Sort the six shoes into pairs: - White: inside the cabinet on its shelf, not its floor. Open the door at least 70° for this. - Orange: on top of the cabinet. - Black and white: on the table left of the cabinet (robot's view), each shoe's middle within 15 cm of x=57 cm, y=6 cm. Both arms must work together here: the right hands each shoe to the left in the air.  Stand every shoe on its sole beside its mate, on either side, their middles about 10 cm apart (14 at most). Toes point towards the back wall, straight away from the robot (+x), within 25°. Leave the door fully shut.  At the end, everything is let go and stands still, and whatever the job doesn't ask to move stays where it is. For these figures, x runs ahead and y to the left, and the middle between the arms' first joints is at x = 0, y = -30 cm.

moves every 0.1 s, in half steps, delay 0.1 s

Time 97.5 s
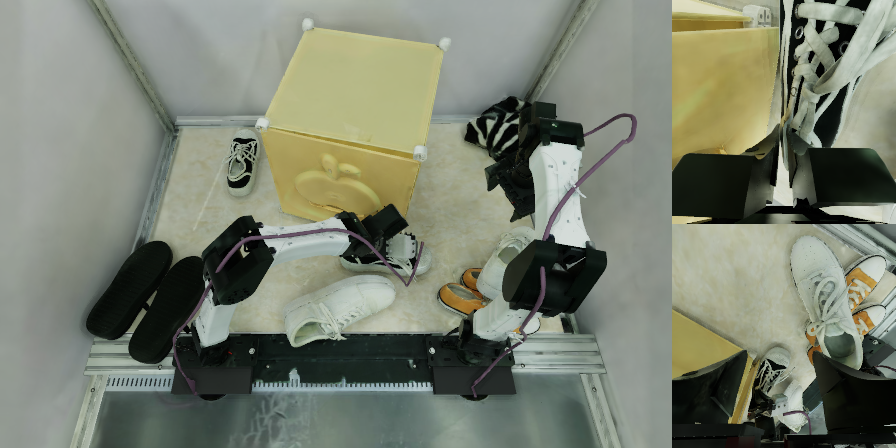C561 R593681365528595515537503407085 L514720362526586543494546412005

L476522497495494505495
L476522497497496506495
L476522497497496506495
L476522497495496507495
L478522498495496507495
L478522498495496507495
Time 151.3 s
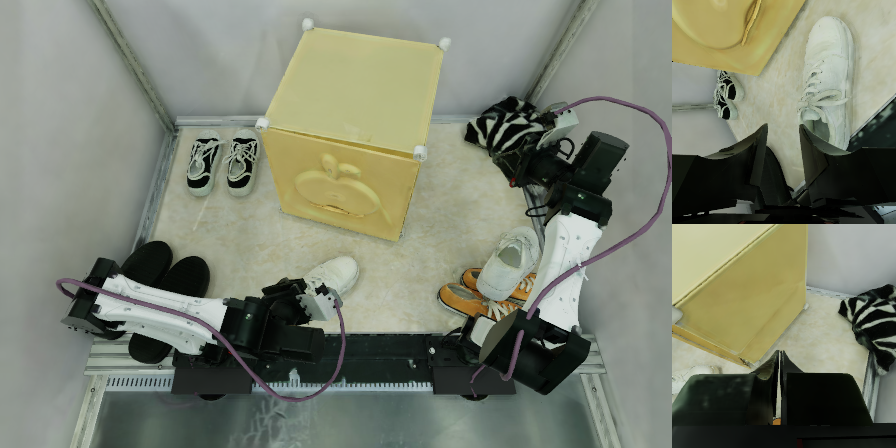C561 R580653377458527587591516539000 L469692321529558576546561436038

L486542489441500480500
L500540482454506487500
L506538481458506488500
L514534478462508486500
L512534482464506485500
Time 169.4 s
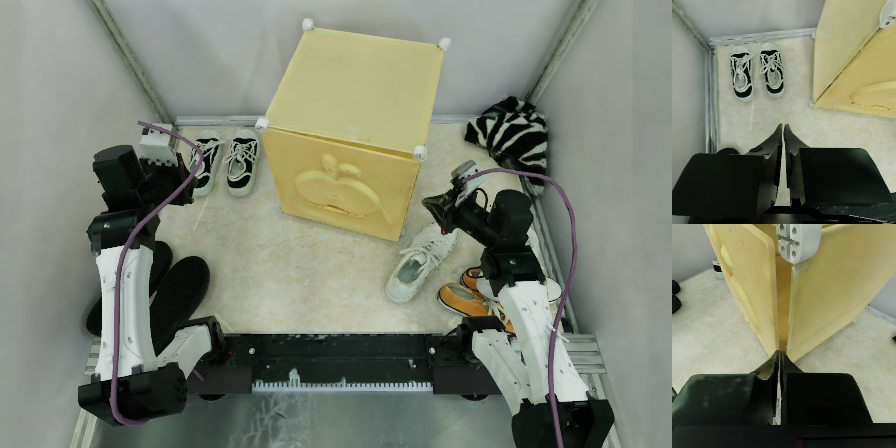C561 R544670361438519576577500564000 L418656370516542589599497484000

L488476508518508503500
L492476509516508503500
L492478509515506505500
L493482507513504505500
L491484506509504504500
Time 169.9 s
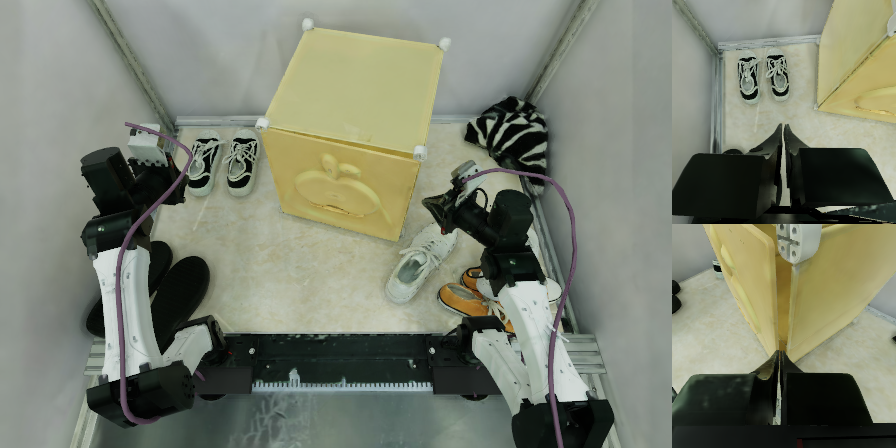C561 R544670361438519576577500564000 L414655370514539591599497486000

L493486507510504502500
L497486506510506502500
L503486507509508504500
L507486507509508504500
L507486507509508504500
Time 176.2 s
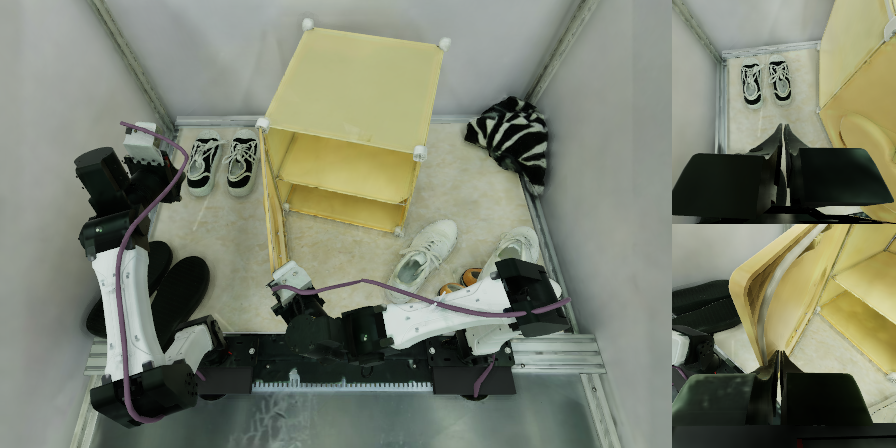C561 R465675316442521579580495560000 L413653371515536592599499484000

R448472504500510508500
R458472508500510508500
R467476510501510506500
R475480511501510504500
R485480513501510504500
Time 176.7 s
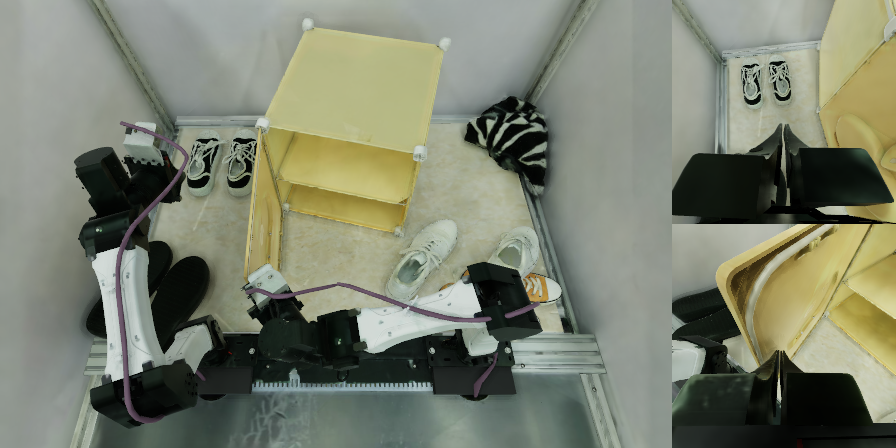C561 R456674315442520579580496560000 L413653371515536592599499484000

R487480514501510504500
R487480514499510504500
R483478515499510504500
R486478509499506504500
R492480509501504504500
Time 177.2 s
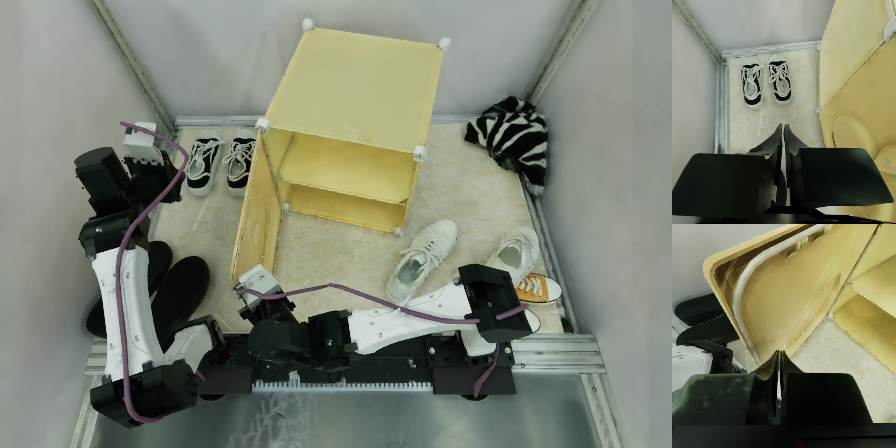C561 R453673314442520579580497560000 L413653371515536592599499484000

R496482507501504504500
R496482509501506504500
R496482509501506504500
R496482509501506504500
R496482509501506504500
R496482509501506504500
R496482507501506504500
R498486508
R503492507
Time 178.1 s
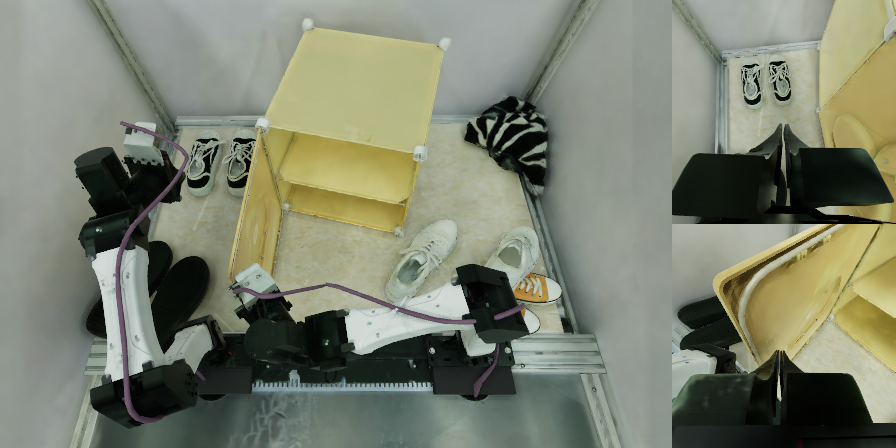C561 R452671314443518580581498559000 L413653371515536592599499484000

R503498507
R503500505
R501502504
hold
hold
hold
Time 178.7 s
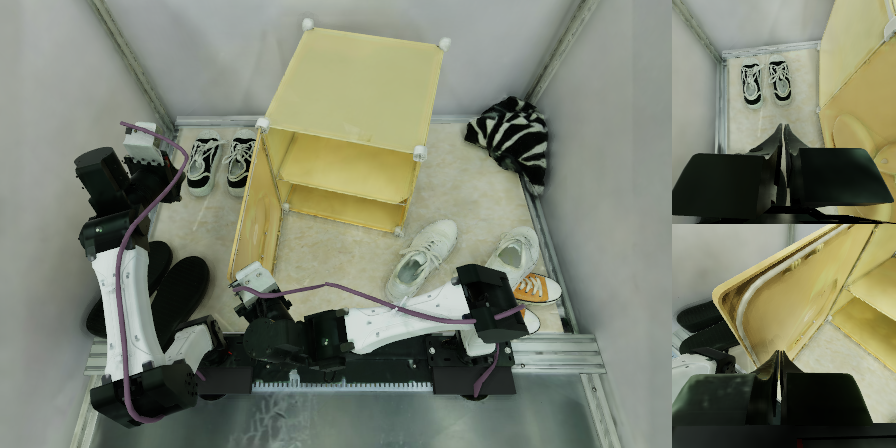C561 R452671315444518581582498557000 L413653371515536592599499484000

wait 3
R525502497
R552502496498500498500
R580508506491500496500
R601508516484500497500
R595502517482500500500
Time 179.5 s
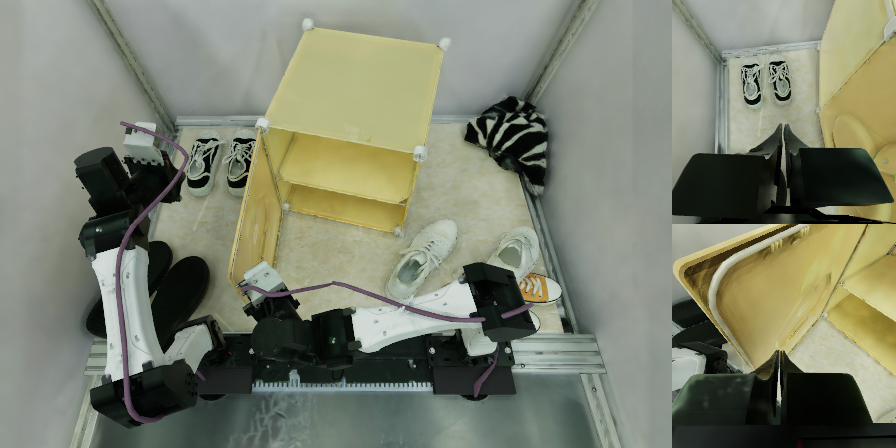C561 R462671317445521581583498556000 L413653371515536592599499484000

R591510526478502500500
R586526529474502497500
R592540530471504492500
R575538521475502493500
R576534517474502495500
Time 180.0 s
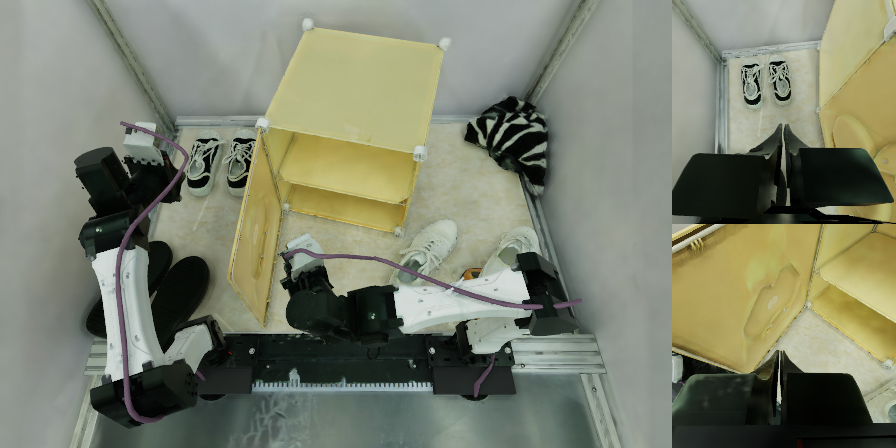C561 R476670325450530582586506550000 L413653371515536592599499484000

R578534517473504495500
R591538526468508496500
R578532519472506497500
R580534516472508497500
R581538512470508496500
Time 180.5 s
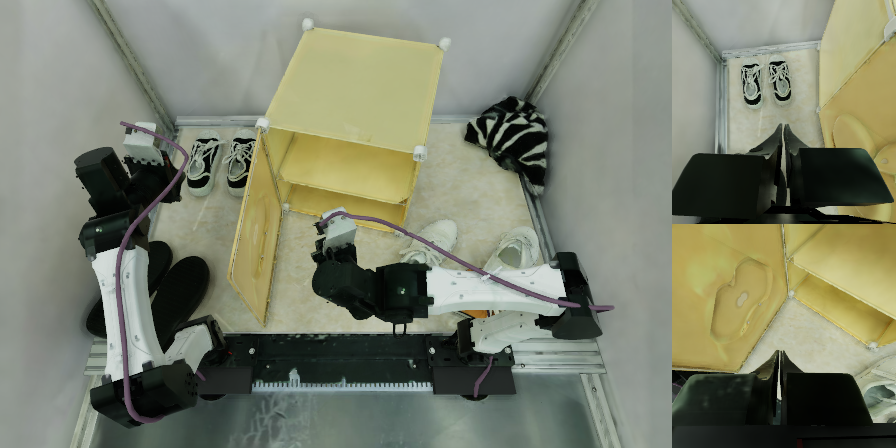C561 R488670332456538581589513543000 L413653371515536592599499484000

R592542518466512495500
R577538511472508497500
R578532507472510499538
R578532505470510498538
R589532511465516499531
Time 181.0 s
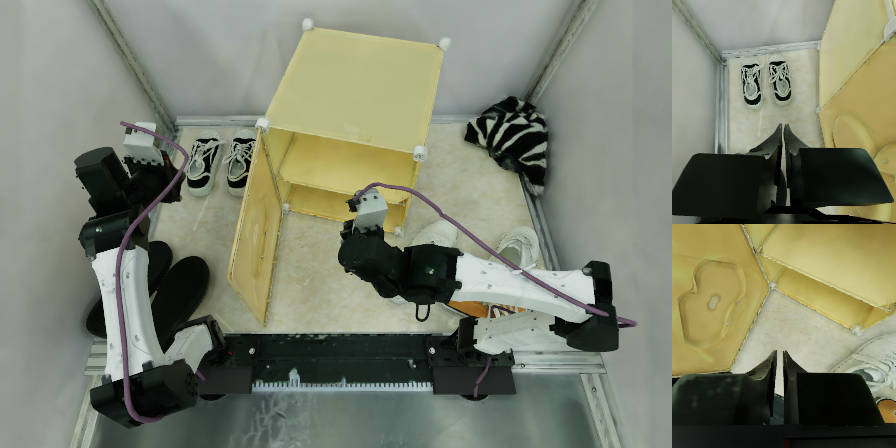C561 R502671338464549580593519531035 L413653371515536592599499484000

R569528503471510500500
R568524497471510502500
R569522493471510502500
R583520502469516504500
R591516502469518504500
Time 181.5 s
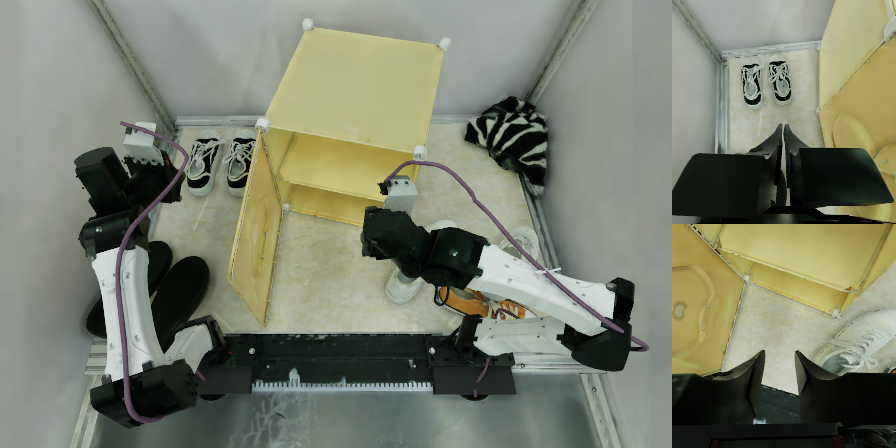C561 R520674344477561575597522512037 L413653371515536592599499484000

R590512497469518504500
R583510492469516504500
R582508490468516506500
R582508488470516506500
R578508487472516507500
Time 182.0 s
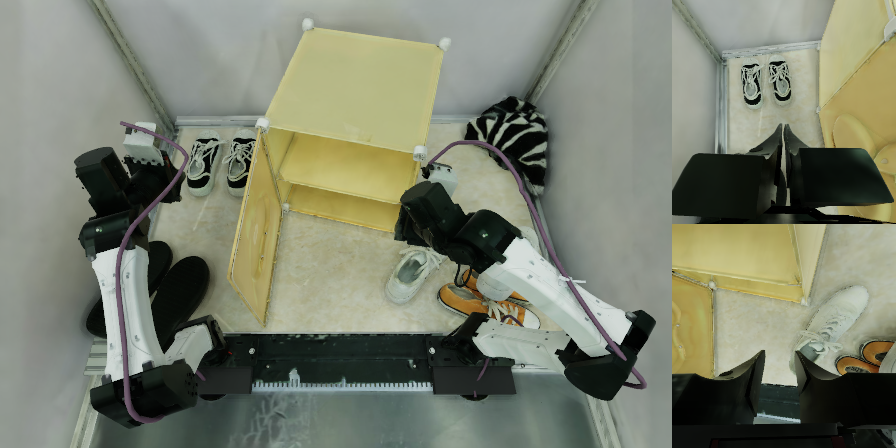C561 R537675348490572569597524490037 L413653371515536592599499484000

R574508484473514505500
R574508486473514505500
R570510487473514505500
R570514487475514505500
R570518487475514505500
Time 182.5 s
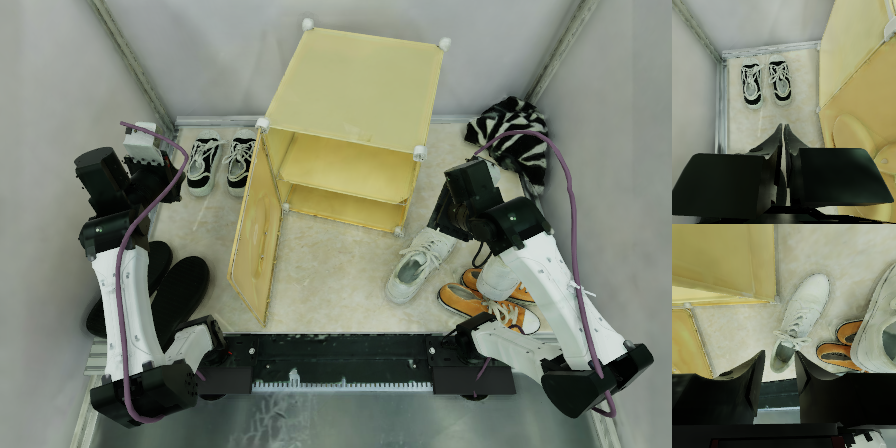C561 R555676350501580559591523467037 L413653371515536592599499484000

R570518487476514508500
R570518485476514508500
R568520485478512508500
R568522485478512508500
R542516486484504507500
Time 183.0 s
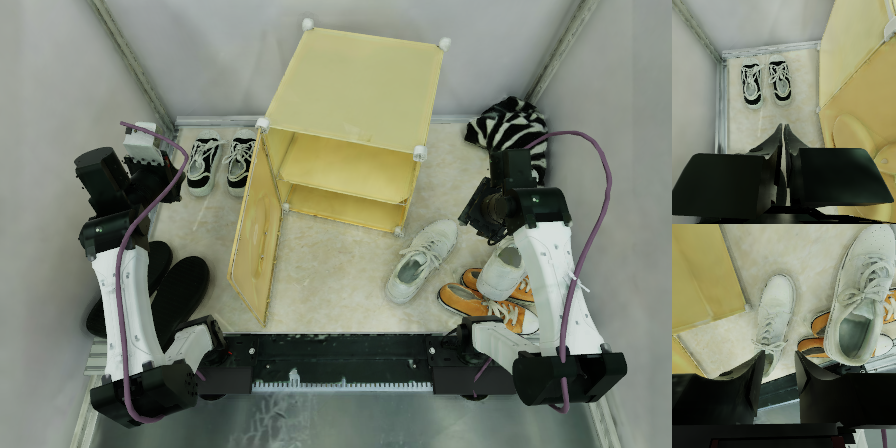C561 R574679350511588546582518446037 L413653371515536592599499484000

R540520485484504507500
R538524481484504509500
R549528481482508509500
R545528480482508509500
R528526481486504511500
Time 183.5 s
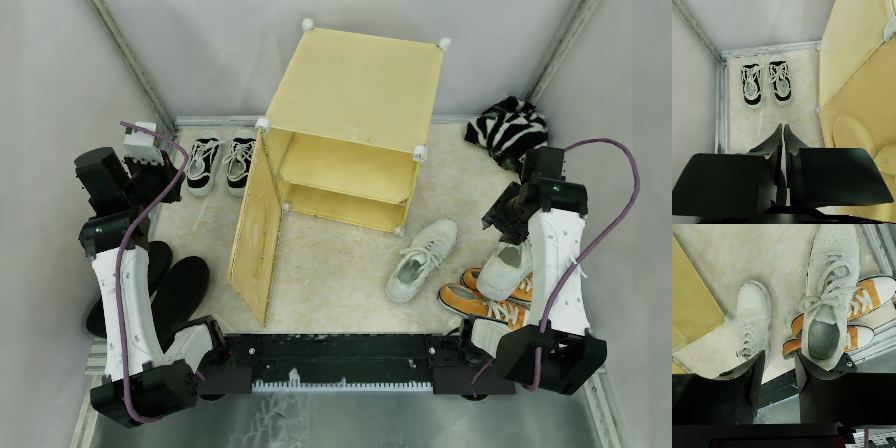C561 R587684348515593534574513434037 L413653371515536592599499484000

R518522483487502512500
R511518484490500510500
R505518485492498511500
R501516486492498511500
R499514485494498509500
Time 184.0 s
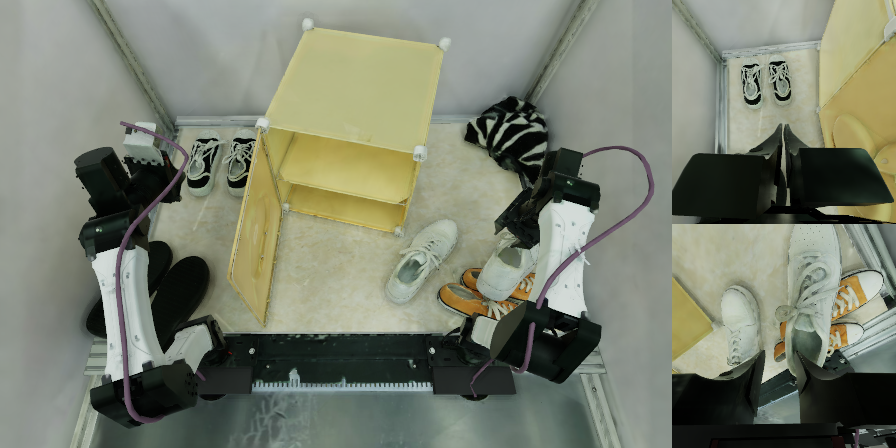C561 R593686346515594529570511429037 L413653371515536592599499484000

R494514487494498509500
R496510491496498507500
R497508493496500507500
R497508495497500506500
R493506496499498506500
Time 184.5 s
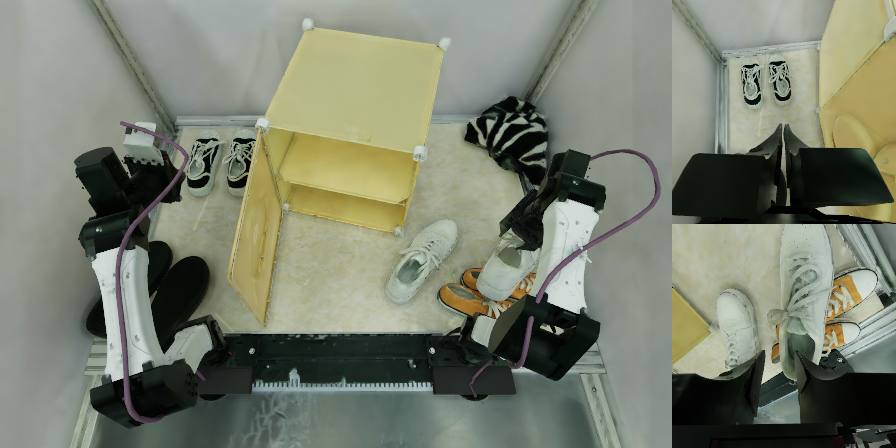C561 R595688346515595527568510427037 L413653371515536592599499484000

R491504496499496506500
R491502496501496506500
R489502496501496506500
R489502496501496506500
R488504498499496504500
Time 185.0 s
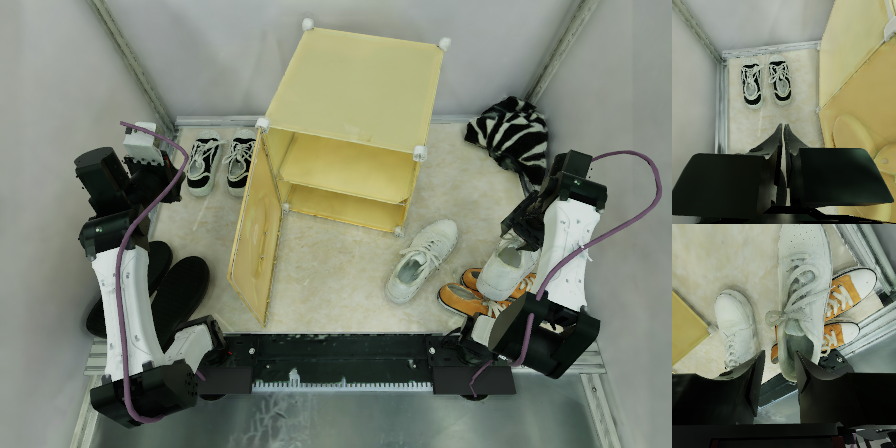C561 R595688345514595527568511427037 L413653371515536592599499484000

R489504496
R491504496
R493504495
R495504495
R497502495
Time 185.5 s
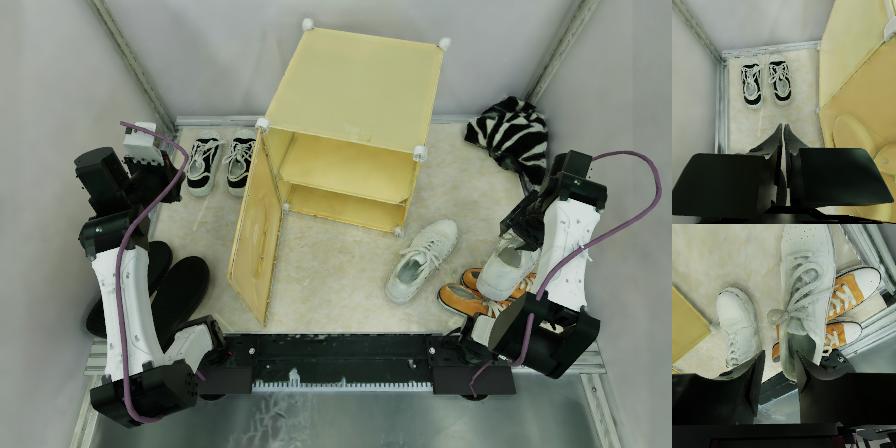C561 R594688345513595527568512428037 L413653371515536592599499484000

R497502495
R497502495
R498502498
hold
hold
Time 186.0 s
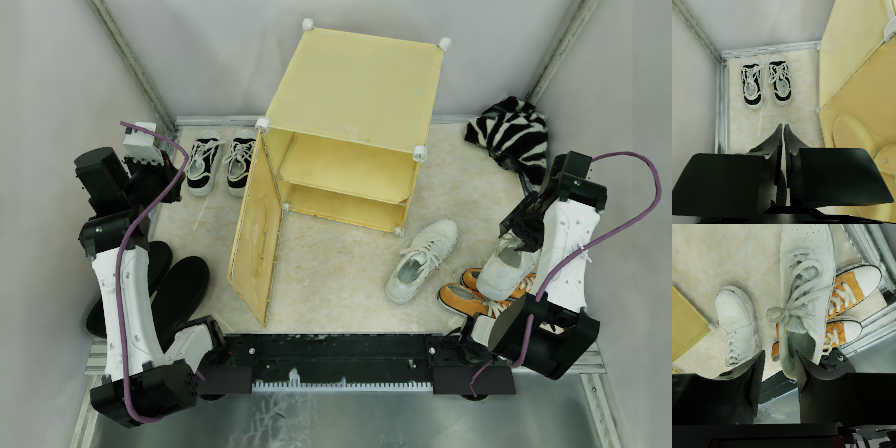C561 R594688345513595527568511428037 L413653371515536592599499484000

hold
R500518508507500504500
R503536515513498507500
R501554516515502509500
R504552523517504507500
R507540528518506503500
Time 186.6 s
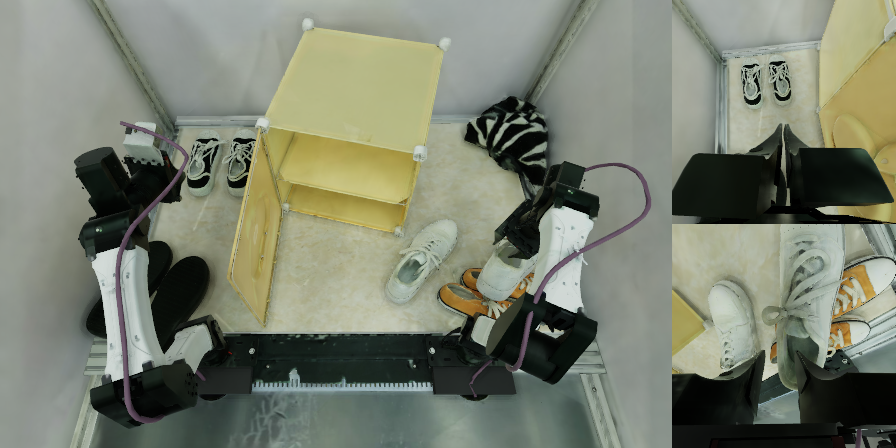C561 R592696343508596526568514428037 L413653371515536592599499484000

R507530528516506499500
R509522526513506496500
R508518524511504496500
R506516522509504496500
R504512519509504498500
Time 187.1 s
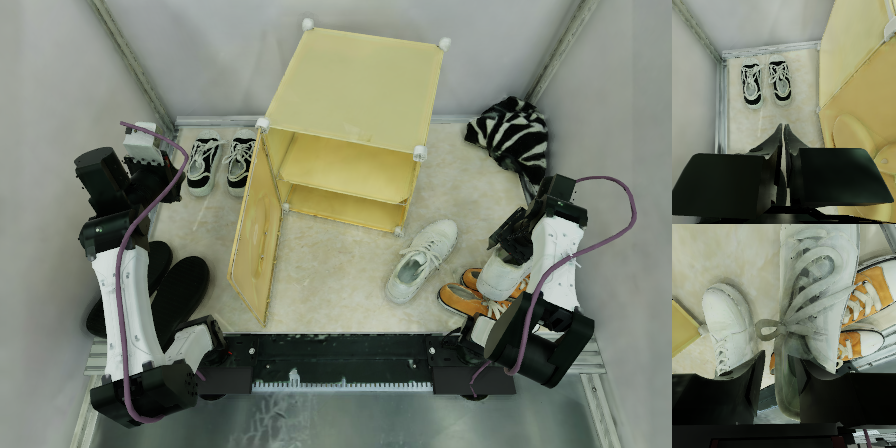C561 R592703344507595529568516429037 L413653371515536592599499484000

R503510517507506497500
R503510515507506497500
R504510513504506499500
R504508509504506499500
R505506507502506498500
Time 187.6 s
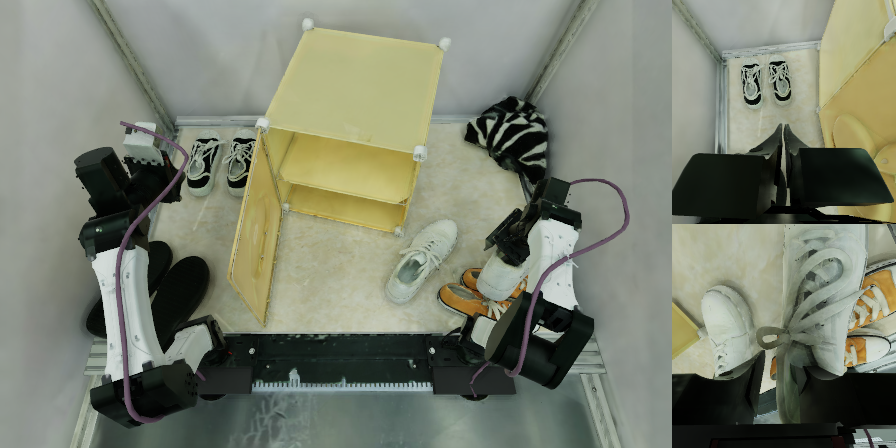C561 R591705345508595531568517429037 L413653371515536592599499484000

R503504505
R504502503500504500500
R506502503500504500462
R506500503500504500462
R506500503500504500476
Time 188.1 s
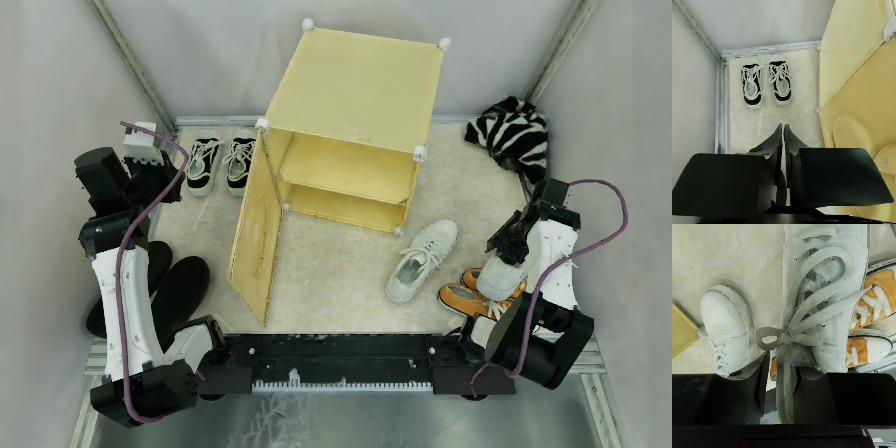C561 R592705345509595530568516429009 L413653371515536592599499484000

R501502506501504504491
R501504506501504504491
R501504506501504504491
R499504506
R499502506
R499502506
R499502506
R499502506
R499502506
R499502506
R499502506
R499502506
R499502506
R499502506
R499502506
R499502506
R497480504
R494458501500504502491
R482428500502502500491
R467400500507500497492
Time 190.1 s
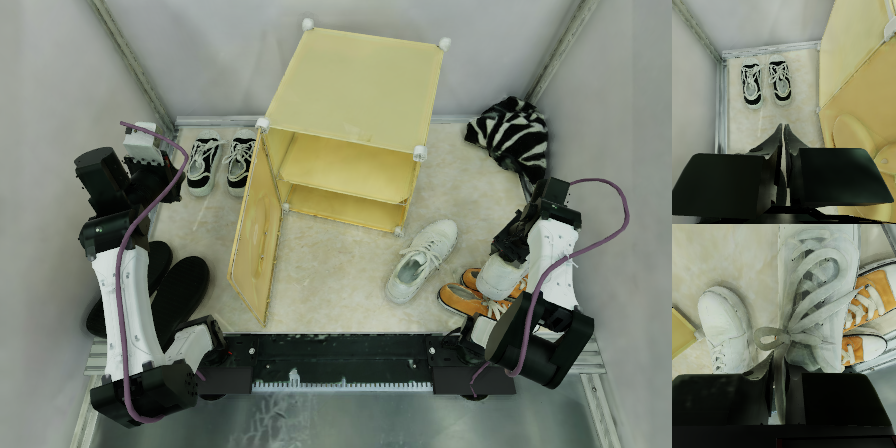C561 R591703344507596528567516428009 L413653371515536592599499484000

R440384496513492494492
R419376496522488492492
R400380482524482492492
R394384469524482494492
R411400464521486496492
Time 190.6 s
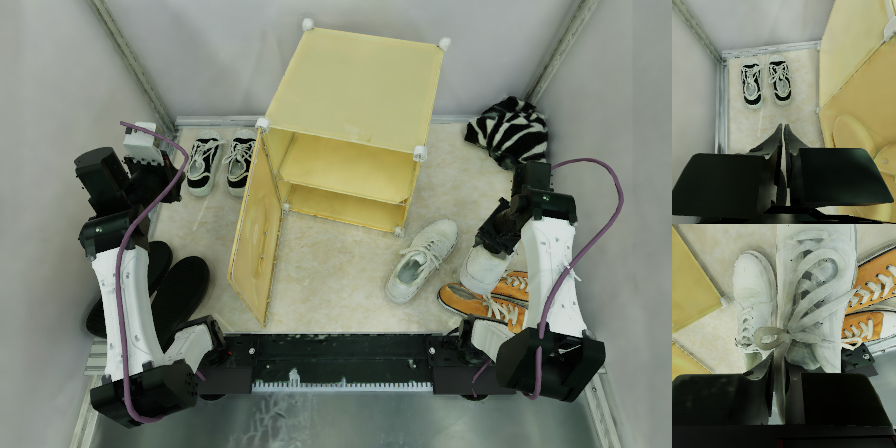C561 R569685341499594534578522442009 L413653371515536592599499484000

R430412462519492498492
R448420465517496497492
R472434478515500495492
R470434478517498497492
R469434473518496500492
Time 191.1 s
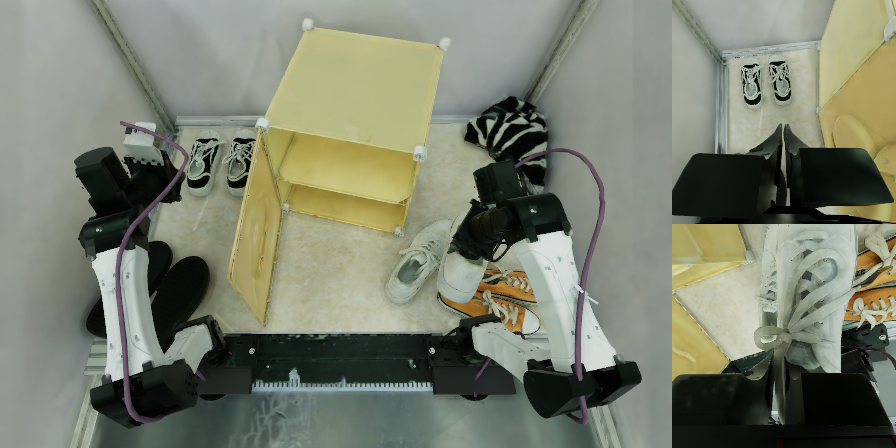C561 R556677333492594534583525450009 L413653371515536592599499484000

R458428463520490502492
R467434473522494504492
R471436470521494506492
R470440468519494508492
R461436460518488510492
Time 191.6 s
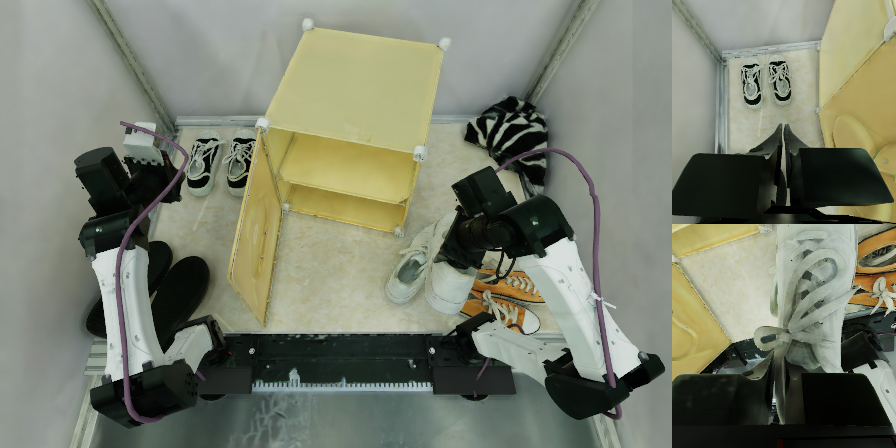C561 R545670324484593533588529462009 L413653371515536592599499484000

R469440471520492510492
R465446479520492510492
R456450485521490508492
R440448484523484509492
R452452497522492511492
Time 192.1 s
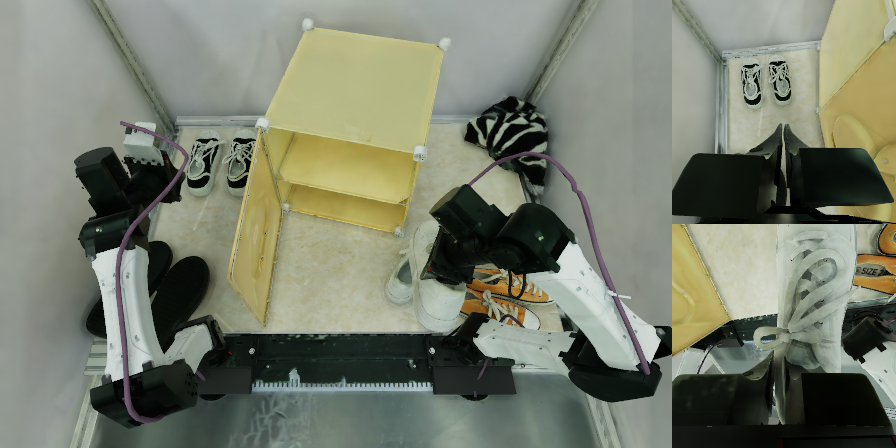C561 R534665313473592530592534479009 L413653371515536592599499484000

R446458516526496511492
R437462530535498511492
R416458534540492514492
R418450535539492518492
R413452548543496519492
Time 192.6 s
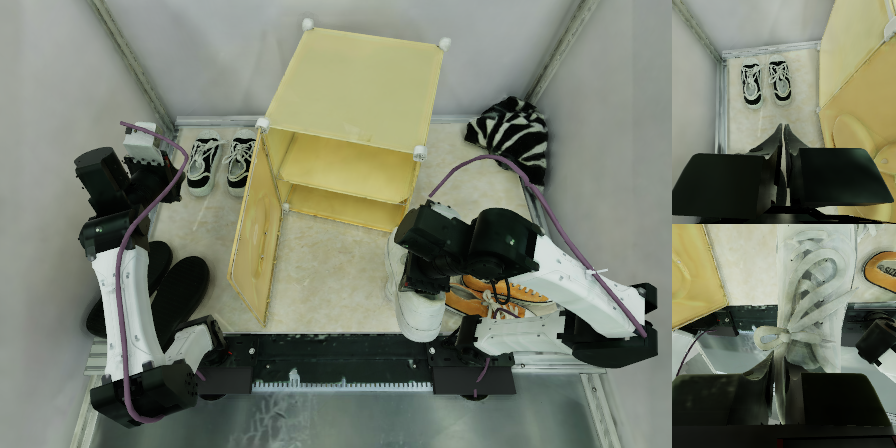C561 R523666311473591531594531490009 L413653371515536592599499484000

R412454556548498516492
R401460558553496512492
R412458554548498514492
R412458562552500514492
R416458567556502515492
